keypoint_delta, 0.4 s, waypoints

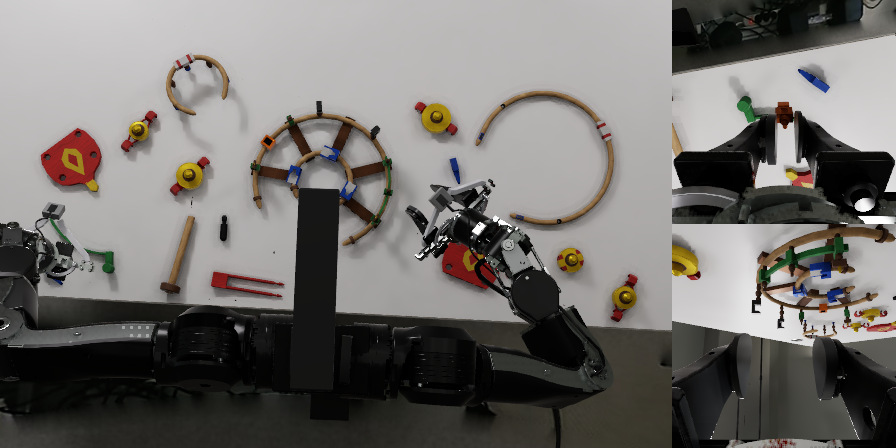R 149 1401 253, -57 59 58, -71 0 -70, 50. L -483 1459 153, 0 100 -1, -97 1 22, 15. Camera 1560, 0 99 15, 100 0 0

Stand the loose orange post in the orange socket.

R500500500503500503496500496 L573502589514500508485501521
